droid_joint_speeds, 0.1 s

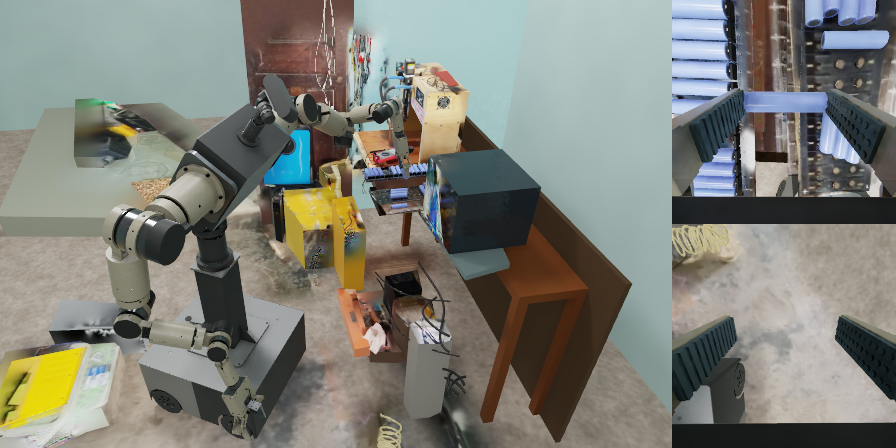R joints 117 -87 68 82 -9 -59 -153, 403 -440 -237, 30 -2 -95, -2 -100 2, 76. L joints -144 -38 100 -112 -49 108 -54, 551 667 106, 17 12 -98, 54 -84 -1, 65. Base. Head 52 58. Camera 941 -1170 1127, -29 77 -57, 93 36 0

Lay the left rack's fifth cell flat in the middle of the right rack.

[0.00, 0.00, 0.00, 0.00, 0.00, 0.00, 0.00, 0.00, -0.30, -0.41, 0.71, 0.06, 0.72, -0.26, -0.32, 0.28, 0.000, 0.000, 0.00, 0.00, 0.00]
